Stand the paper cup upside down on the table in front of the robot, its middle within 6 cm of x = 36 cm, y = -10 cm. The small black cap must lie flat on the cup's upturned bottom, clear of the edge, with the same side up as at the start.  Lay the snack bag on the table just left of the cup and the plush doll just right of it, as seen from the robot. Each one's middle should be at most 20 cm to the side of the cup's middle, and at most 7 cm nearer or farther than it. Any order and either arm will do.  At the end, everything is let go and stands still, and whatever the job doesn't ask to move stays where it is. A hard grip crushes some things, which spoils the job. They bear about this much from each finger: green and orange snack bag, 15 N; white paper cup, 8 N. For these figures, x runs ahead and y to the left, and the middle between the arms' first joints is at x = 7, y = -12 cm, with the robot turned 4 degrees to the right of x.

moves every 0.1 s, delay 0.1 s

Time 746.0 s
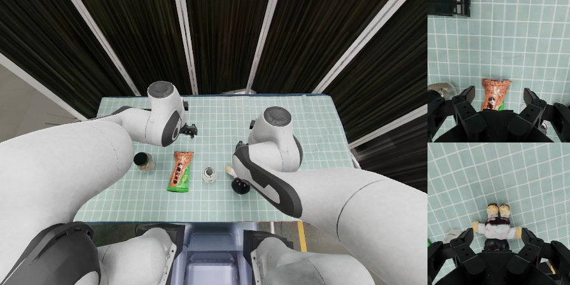C568 R538680309500600500597500475085e559549216 L461680331500600502600500502084e441550236

L497499502
L498499503
L499499503
L501500502
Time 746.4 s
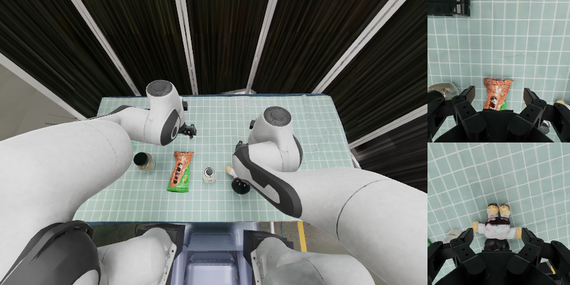C568 R538680309500600500597500475085e559549216 L460680331500600500600500500084e441550236

L501501501
L501502501
L501502500
L501502501
L501502501
L501502501
L501502501
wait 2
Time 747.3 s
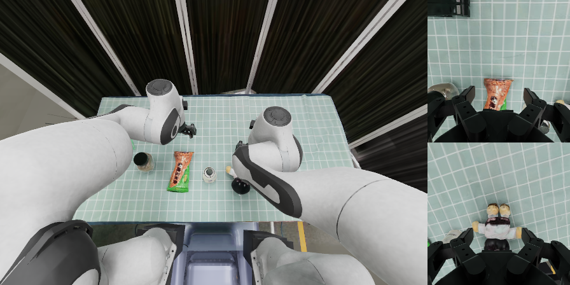C568 R538680309500600500597500475085e559549216 L460680331500600500600500500084e441550236

hold
hold
hold
hold
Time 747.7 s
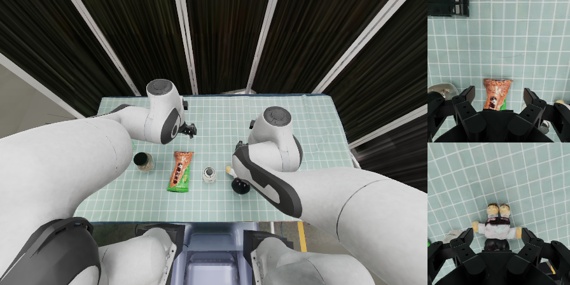C568 R538680309500600500597500475085e559549216 L461680332500600500600500500084e441550237

hold
hold
hold
hold
